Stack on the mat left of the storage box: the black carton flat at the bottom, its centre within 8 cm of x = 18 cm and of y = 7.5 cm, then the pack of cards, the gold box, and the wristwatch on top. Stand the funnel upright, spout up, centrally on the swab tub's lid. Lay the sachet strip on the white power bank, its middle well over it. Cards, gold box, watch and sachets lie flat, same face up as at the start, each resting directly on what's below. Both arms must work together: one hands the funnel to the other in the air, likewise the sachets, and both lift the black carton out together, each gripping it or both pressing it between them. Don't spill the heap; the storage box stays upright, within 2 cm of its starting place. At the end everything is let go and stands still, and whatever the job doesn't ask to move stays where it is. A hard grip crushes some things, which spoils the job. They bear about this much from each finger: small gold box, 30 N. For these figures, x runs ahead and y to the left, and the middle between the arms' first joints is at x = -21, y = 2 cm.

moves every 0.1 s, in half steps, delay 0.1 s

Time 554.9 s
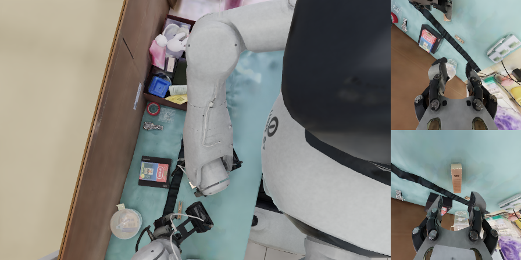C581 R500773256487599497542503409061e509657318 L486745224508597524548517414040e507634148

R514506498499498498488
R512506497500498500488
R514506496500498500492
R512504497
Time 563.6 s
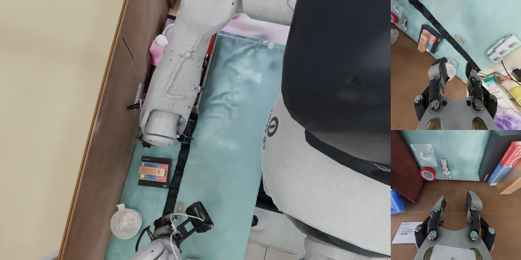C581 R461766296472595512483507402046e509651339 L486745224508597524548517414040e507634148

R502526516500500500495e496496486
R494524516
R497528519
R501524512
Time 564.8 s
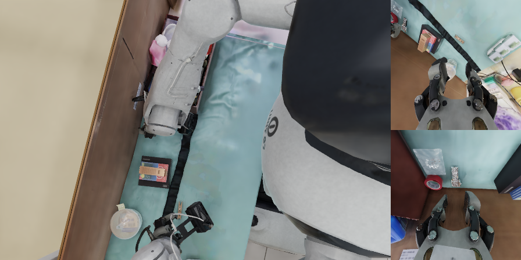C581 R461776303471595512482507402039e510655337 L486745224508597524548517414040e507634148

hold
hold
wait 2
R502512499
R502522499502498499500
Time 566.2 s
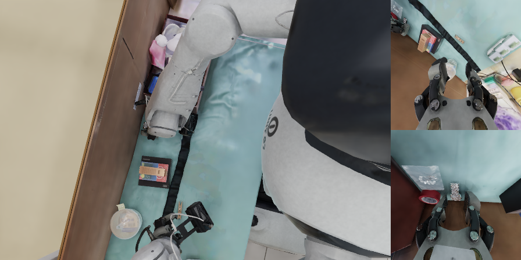C581 R462787303473595512484508402038e511663332 L486745224508597524548517414040e507634148

R500500500500500500488
R501500502500500500488
R501500502500500500488
R500500500500500500488
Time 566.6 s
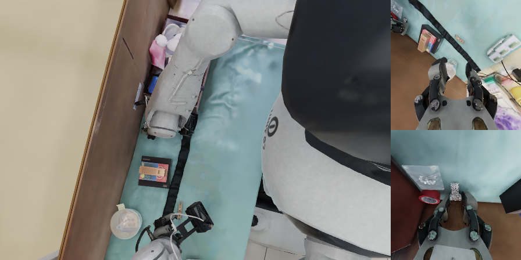C581 R462787303473595512484508402025e511663332 L486745224508597524548517414040e507634148

R500500500500500500489
R500500500500500500494
R498500501500500500494
R500480500500500500494
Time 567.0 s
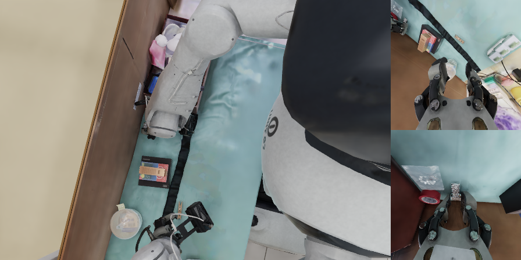C581 R462787303473595512484508402023e511663332 L486745224508597524548517414040e507634148

R502462499500500500504
R499434496
R499418496
R499408496
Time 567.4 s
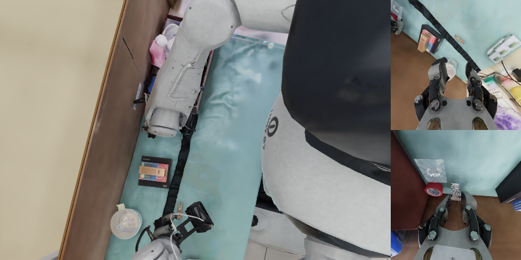C581 R463779303473596513484509402023e510656335 L486745224508597524548517414040e507634148

R499408496
R499412482
R497414466
R497446443499498502500
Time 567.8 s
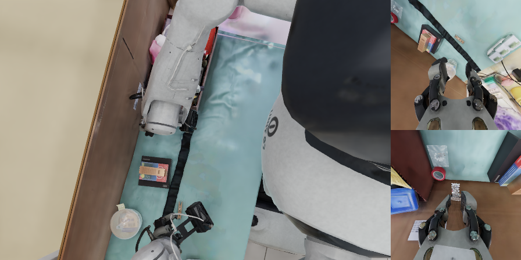C581 R464759300474596513484509402023e509643338 L486745224508597524548517414040e507634148

R495476429e492484446
R501494421500496500500e490494432
R495494452
R496498454
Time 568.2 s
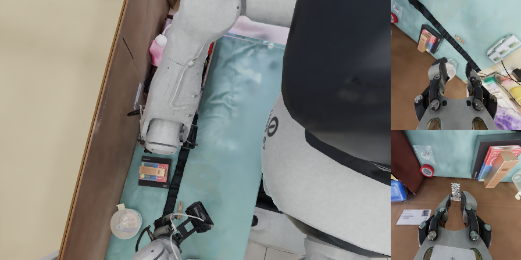C581 R463756288472595512486509401023e507640331 L486745224508597524548517414040e507634148

R500502440500498500500
R502500423
R500500448e501502456
R499506459e502504460
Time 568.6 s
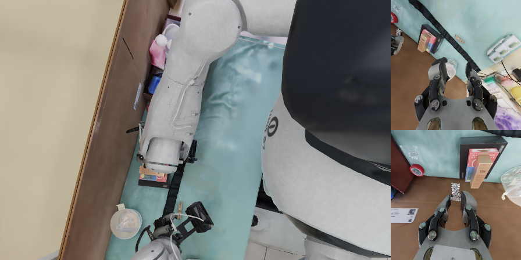C581 R463756277472595512487509401023e507642323 L486745224508597524548517414040e507634148

R497508466
R499508465
R502508470
R502508477
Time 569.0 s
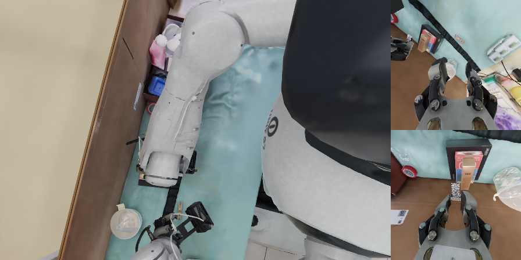C581 R463757270471595512487509401023e508644316 L486745224508597524548517414040e507634148

R503506481
R502504485
R501504487
R501504489
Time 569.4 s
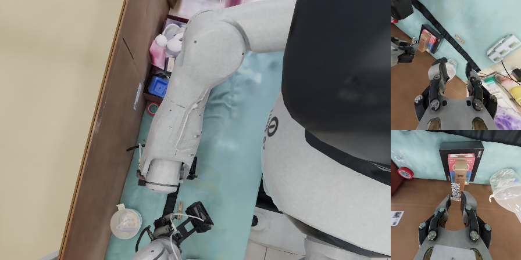C581 R463758267472595512487509401023e508646313 L486745224508597524548517414040e507634148

R501504489
R501504489
R501504489
R500502494
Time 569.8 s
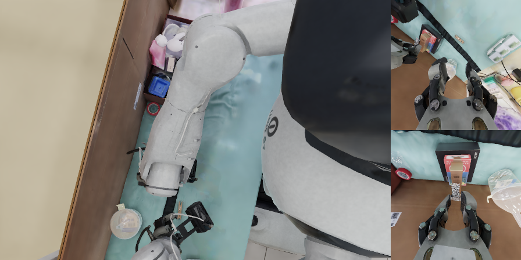C581 R463759265472595512487509401023e509647312 L486745224508597524548517414040e507634148

hold
hold
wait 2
R502512501498500499500
R503524503
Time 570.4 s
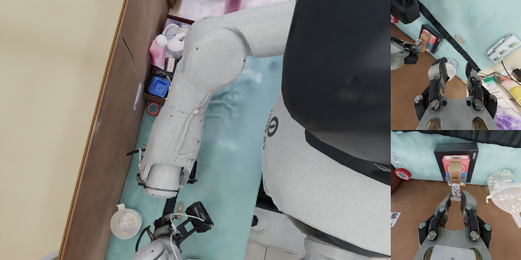C581 R463760264472595512487508401023e509648311 L486745224508597524548517414040e507634148

R501526504
R501520502
R501510498
R501504498
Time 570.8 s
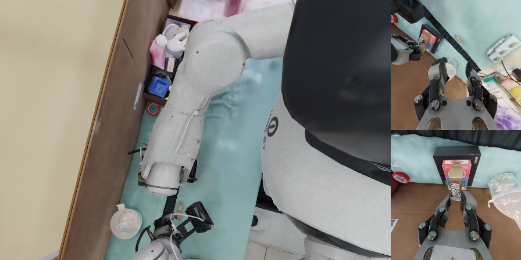C581 R463764265472595511487508401023e509650311 L486745224508597524548517414040e507634148

R499500498500500500528
R500500500500500500528
R500500500500500500520
hold
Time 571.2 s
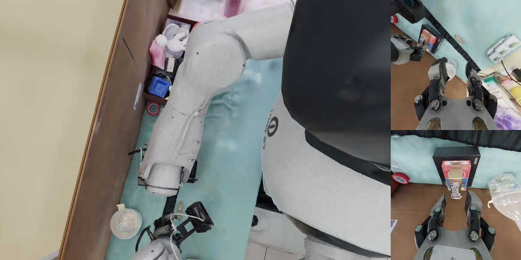C581 R463764265472595511487508401048e509651310 L486745224508597524548517414040e507634148

hold
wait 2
R500486500
R500472500
R502450506
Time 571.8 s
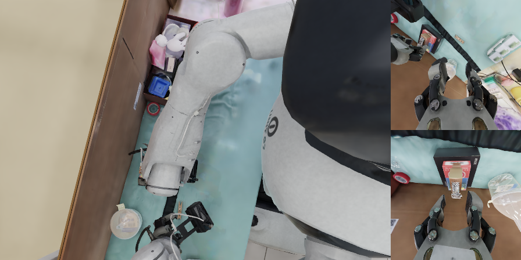C581 R464763265473596511487508401050e509649311 L486745224508597524548517414040e507634148

R507434511
R527430532
R549434551
R563440564
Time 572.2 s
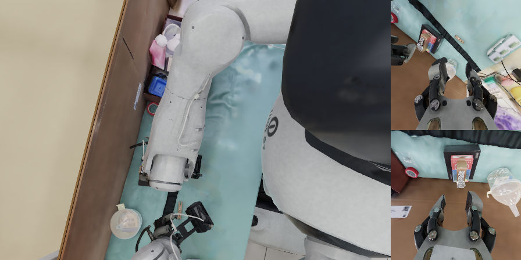C581 R468751269472595512486508401050e508639319 L486745224508597524548517414040e507634148

R564440561
R564442561e518418557
R565442563e523410548
R532462543
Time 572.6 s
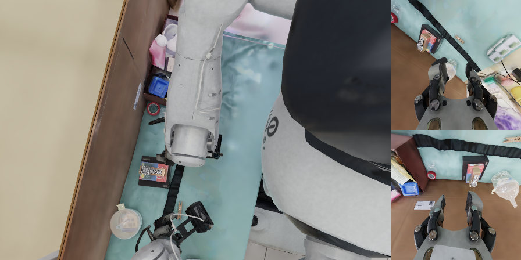C581 R481740282473596511486507401050e509627333 L486745224508597524548517414040e507634148

R507486517
R498498501
hold
hold
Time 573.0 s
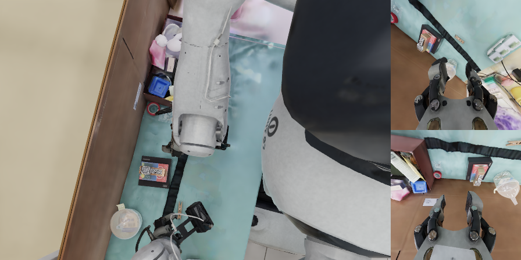C581 R484737285473595511487508401050e511621335 L486745224508597524548517414040e507634148

hold
hold
hold
hold
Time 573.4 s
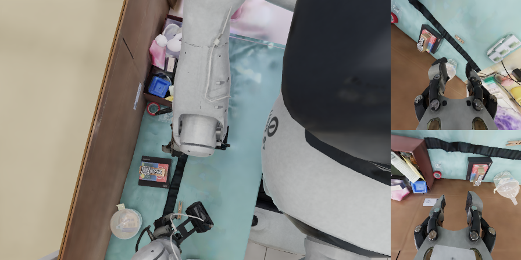C581 R484737285472595511487508401050e511621335 L486745224508597524548517414040e507634148

hold
hold
hold
hold
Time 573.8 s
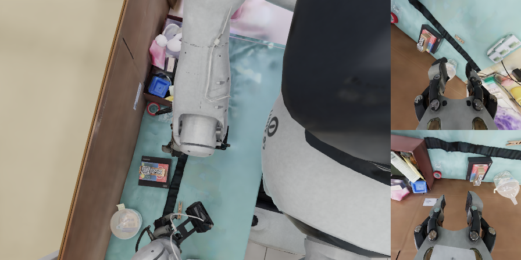C581 R484737285472595511487508401050e511621335 L486745224508597524548517414040e507634148

hold
hold
hold
hold
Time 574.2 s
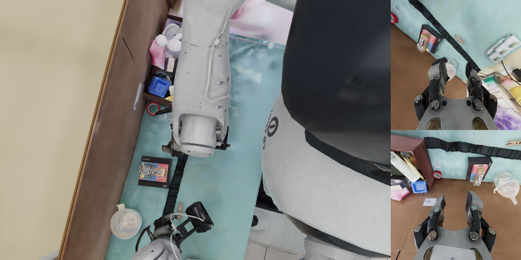C581 R484737285472595511487508401050e511621335 L486745224508597524548517414040e507634148

done
